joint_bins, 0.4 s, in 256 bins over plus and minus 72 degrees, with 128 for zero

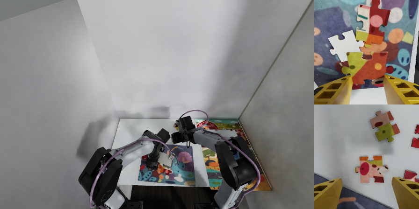R joints 20 100 57 -16 -2 3, 381 -84 47, 47 21 -86, 32 -94 -6, 72. L joints -38 90 58 -56 -1 64, 211 70 59, 3 -1 -100, -98 21 -3, 43. Camera -97 28 821, 71 4 -71, 3 -100 -3

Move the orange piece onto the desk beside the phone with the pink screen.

158 127 148 72 130 200 194 173 103 99 133 127 157 88
